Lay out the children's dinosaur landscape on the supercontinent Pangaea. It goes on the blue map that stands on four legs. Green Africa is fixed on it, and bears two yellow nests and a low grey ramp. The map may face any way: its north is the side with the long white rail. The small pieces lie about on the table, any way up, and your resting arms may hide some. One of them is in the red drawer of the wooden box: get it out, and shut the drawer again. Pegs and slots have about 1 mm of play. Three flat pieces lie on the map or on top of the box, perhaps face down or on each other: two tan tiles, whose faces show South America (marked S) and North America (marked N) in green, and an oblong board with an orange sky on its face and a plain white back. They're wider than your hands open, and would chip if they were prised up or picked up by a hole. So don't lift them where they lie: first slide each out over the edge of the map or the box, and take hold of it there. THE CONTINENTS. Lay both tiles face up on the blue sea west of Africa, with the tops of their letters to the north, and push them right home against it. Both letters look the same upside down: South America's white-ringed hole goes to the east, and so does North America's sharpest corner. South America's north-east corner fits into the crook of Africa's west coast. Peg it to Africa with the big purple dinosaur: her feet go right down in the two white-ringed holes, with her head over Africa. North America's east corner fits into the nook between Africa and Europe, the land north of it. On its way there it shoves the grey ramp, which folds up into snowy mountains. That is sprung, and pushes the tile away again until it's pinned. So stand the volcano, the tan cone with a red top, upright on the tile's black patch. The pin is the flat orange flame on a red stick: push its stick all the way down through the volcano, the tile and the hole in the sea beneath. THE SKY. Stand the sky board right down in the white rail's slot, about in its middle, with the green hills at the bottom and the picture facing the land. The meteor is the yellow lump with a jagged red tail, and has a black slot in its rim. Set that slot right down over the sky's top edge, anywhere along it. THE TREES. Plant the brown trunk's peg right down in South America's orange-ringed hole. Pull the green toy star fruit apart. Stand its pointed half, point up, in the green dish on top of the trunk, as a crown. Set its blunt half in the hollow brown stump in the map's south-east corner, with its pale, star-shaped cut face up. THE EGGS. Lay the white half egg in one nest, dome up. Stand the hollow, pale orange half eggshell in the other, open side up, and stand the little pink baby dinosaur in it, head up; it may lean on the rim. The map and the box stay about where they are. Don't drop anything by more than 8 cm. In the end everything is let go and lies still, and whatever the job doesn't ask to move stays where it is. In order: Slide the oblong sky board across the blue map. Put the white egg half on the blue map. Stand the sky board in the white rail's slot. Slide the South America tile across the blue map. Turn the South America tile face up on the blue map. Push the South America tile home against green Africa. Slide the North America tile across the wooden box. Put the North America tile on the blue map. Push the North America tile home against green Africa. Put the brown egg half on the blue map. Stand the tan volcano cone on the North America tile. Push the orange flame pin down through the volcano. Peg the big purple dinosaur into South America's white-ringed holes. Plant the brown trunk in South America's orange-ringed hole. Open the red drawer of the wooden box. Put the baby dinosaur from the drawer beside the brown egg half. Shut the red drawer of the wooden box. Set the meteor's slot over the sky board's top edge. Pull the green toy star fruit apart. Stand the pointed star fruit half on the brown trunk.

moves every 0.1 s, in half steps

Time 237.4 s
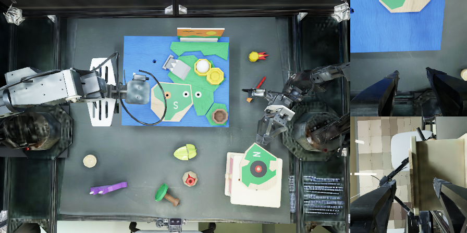C587 R561689237445499417502600498049 L458660271511599504500504400035

R482498473
R482498476
R483496477
R483494480
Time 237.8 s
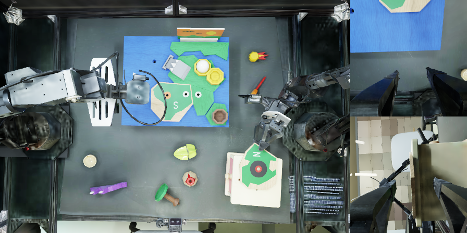C587 R558688233445499417502600498049 L458660271511599504500504400035

R490494487
R494498494
hold
hold
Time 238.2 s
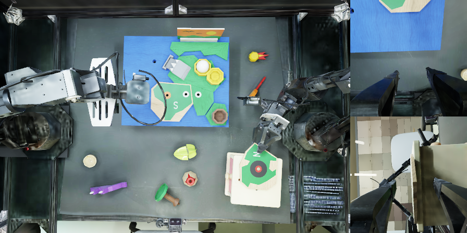C587 R557688232445500417502600498049 L458660271511599504500504400035

R500498500500500500460
R500498500500500500460
R500498500500500500464
R500500500500500500484
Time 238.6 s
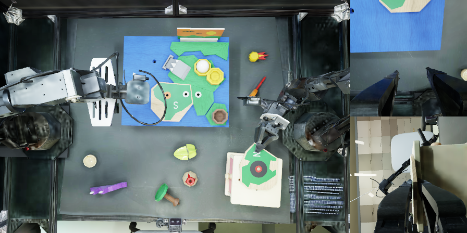C587 R557688232445500417501600499005 L458660271511599504500504400035

hold
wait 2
R500486500
R500474500
R500456500
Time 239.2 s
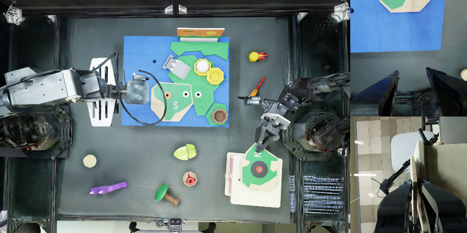C587 R557685232445500417502600499005 L458660271511599504500504400035

R500444500
R500460500
R499480501
R499494501
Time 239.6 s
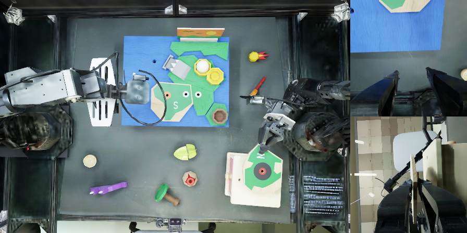C587 R558680231445500417502600499005 L458660271511599504500504400035

R497498503
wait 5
R491476506501504499497 L503502517504498493500
R481452512503508497497 L505504531511496489500
R459456529509518497497 L509504550519494482500
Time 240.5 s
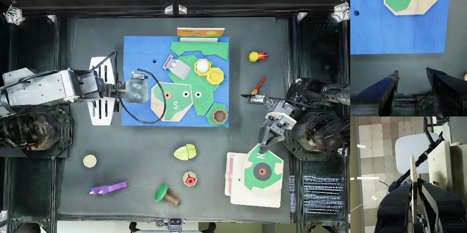C587 R556675232442501419505600498005 L459660273516598508501508400035

R440474544511528497497 L508502562524492479500
R444488543510526499497 L506502552521494482500
R443490547509528497497 L506500555521496482500
R436490557507532496497 L508500560524496479500
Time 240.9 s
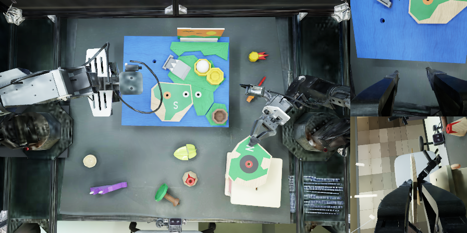C587 R547673239430506429509600500005 L460661282527594521506521402035

R444492552509526497497 L505498554521496482500
R444490554506528497497 L505494554524496482500
R440486561504532496497 L503492558526498481500
R448486556504528499497 L504492550521498482500
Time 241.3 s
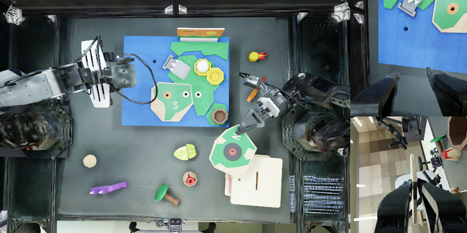C587 R538673247420510442514599499005 L461660290537586534510533406035

R450482560504530499497 L502490548523500480505
R444478569501534499497 L502486551527502479505
R454480556501528499497 L501486541523502483500
R455478560500528500497 L501484541523504483500
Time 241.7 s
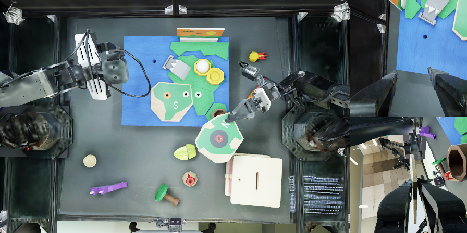C587 R532672255412513454517598495005 L461657297546577544512543411040

R451474570497534500497 L502482540526506481500
R460474559499528501497 L501486533521504485500
R462472562496528501497 L502484528523508483500
R458468572493534501497 L501482527527512482500
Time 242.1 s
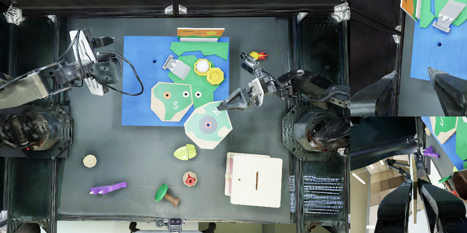C587 R525670265405513472518597486005 L461654301557563552514555418040

R467470558497526503497 L501484521520508486500
R470468558494526503497 L501486516523510486500
R467464569490532501497 L503484511526514483500
R464458580486538503497 L503480503529522481500
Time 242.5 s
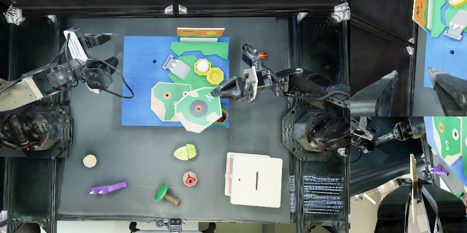C587 R521668274402514485517596477005 L461651303566551555514564424040

R464456580484538504497 L504482496529524481500
R466456580483538505497 L503486483529526481500
R468458576483536505497 L505490473527528482500
R466458575480536505497 L503496460526532486500
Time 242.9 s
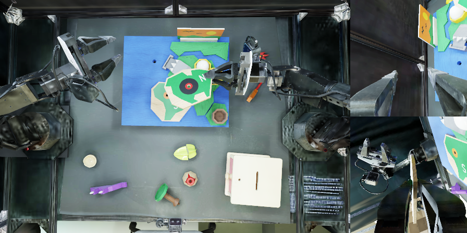C587 R516664287401514508509591460005 L462647299582530549511576436040

R465460573477534505497 L503500455524534488500
R448470562483526505497 L505510445520534489500
R433480549490518504497 L505514442517534489500
R447482529499508504497 L505512462509522492500
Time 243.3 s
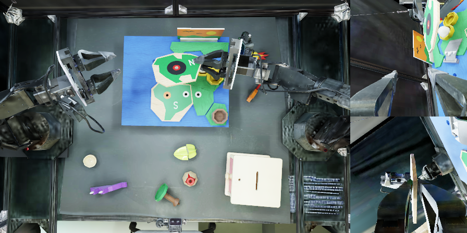C587 R509663296403515521503586450005 L462646290591519536504583444040

R470478515 L508514465507522493500
R487476513504502504497 L512516463509522494500
R491476511504502504497 L512518463507522496500
R493476510506500503497 L519518482503512497500
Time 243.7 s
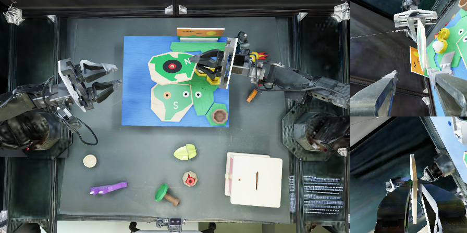C587 R506663297404515522502585448005 L463647282596512523501586449040

R493476510506500503497 L525520498
R496482507 L527520505
R497486506 L527518502
R500492503 L524510505
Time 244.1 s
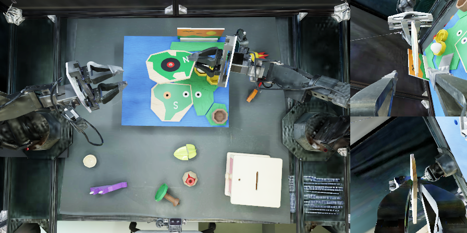C587 R505661297403514521501587450005 L466650281597512522500587450040

R501494501 L525508506497502500500
R501496501 L525502506
R501496501 L524502507
R501494501 L520500506
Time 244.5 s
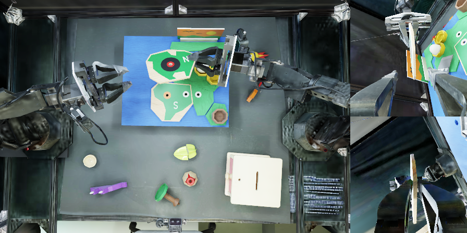C587 R505661297403514521501587450005 L469651282597512521500587450040

L515498504
L510498504
L510496504
L510496504
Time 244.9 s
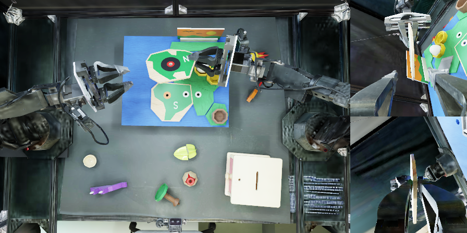C587 R505661297403514522501587450005 L469651282597512521500587450040

L508498506
L506500503
L503500503
hold
